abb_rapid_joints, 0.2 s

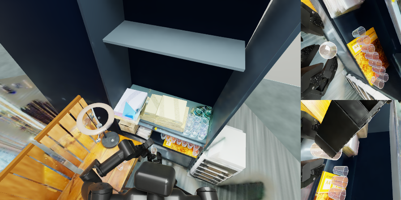R joints -7 -19 62 -87 -28 -7 -51, 423 -10 99, 94 8 -35, 9 -100 0, 44. L joints -32 33 -48 -115 46 69 4, 418 9 159, 35 -47 -81, -81 -59 0, 69. Camera -48 33 1397, 63 0 -78, 2 -100 2
T_ROB_R: MoveAbsJ [-6.9,-19.1,61.9,-86.9,-27.7,-7.2,-50.8], vmax, fine, tool0;
T_ROB_R: g_MoveTo 44.3;
T_ROB_L: MoveAbsJ [-31.6,32.9,-47.9,-115.0,46.4,68.9,3.8], vmax, fine, tool0;
T_ROB_L: g_MoveTo 68.9;

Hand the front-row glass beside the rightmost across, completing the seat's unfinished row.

T_ROB_R: g_MoveTo 33.4;
T_ROB_L: MoveAbsJ [-32.4,30.9,-50.1,-111.4,44.3,66.8,2.9], vmax, fine, tool0;
T_ROB_L: g_MoveTo 69.0;
